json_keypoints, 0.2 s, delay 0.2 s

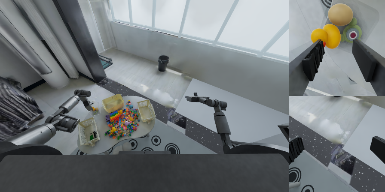R 714 -493 223, 74 3 -67, 1 -100 -3, 96. L 673 604 77, 8 2 -100, -79 -61 -8, 39. Base. Camera 62 -2 1029, 64 0 -77, 0 -100 0
{"right": {"points": [625.1, -496.3, 303.5, 713.4, -435.0, 224.8, 714.6, -550.9, 221.2]}, "left": {"points": [662.8, 601.6, 196.1, 649.2, 586.2, 74.3, 695.9, 622.1, 78.8]}, "base": [0.0, 0.0, 0.000]}

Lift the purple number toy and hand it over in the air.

{"right": {"points": [625.1, -496.3, 303.6, 713.4, -434.9, 224.9, 714.6, -550.8, 221.3]}, "left": {"points": [637.3, 565.4, 264.6, 630.6, 544.5, 142.9, 667.0, 591.5, 147.4]}}
